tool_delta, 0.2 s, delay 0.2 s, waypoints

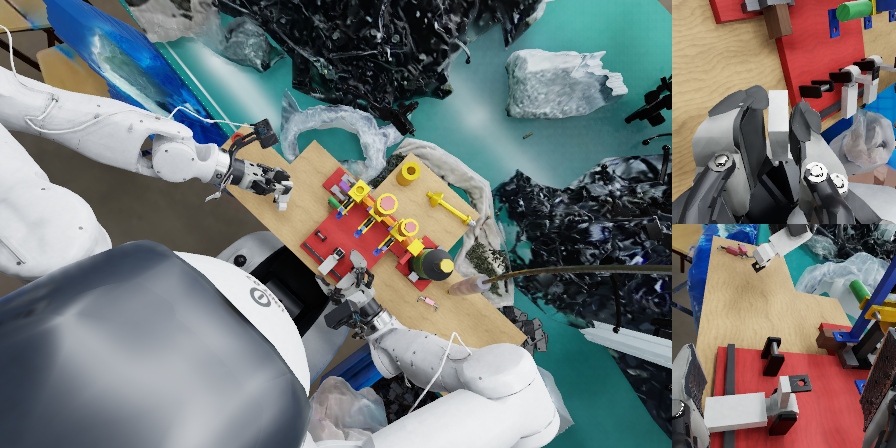R -3 824 -22, -59 0 81, 76 -33 56, 99. L -117 819 155, 79 60 -15, 36 -65 -67, 11. Camera 985, 0 100 8, 100 0 0

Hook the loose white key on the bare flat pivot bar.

R499499500500500500501 L493525515482503529489
